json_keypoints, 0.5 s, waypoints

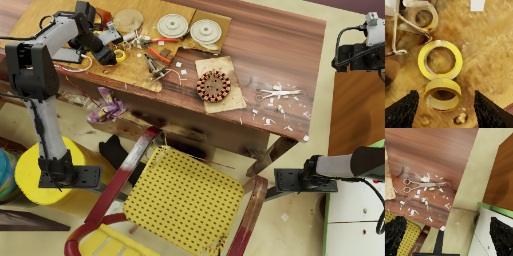R 277 -454 298, 44 1 -90, 2 -100 0, 94. L 475 325 42, 17 -24 -95, -79 -61 1, 64. Camera -157 -10 888, 36 0 -93, 1 -100 1
{"right": {"points": [223.5, -454.9, 405.7, 275.8, -397.2, 298.1, 277.7, -511.2, 298.3]}, "left": {"points": [454.7, 354.6, 156.1, 442.2, 299.6, 42.2, 508.8, 351.1, 41.1]}}

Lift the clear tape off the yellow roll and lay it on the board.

{"right": {"points": [223.4, -454.8, 405.9, 275.7, -397.1, 298.3, 277.7, -511.1, 298.4]}, "left": {"points": [455.3, 358.9, 147.3, 443.3, 302.8, 33.7, 510.6, 355.1, 32.7]}}
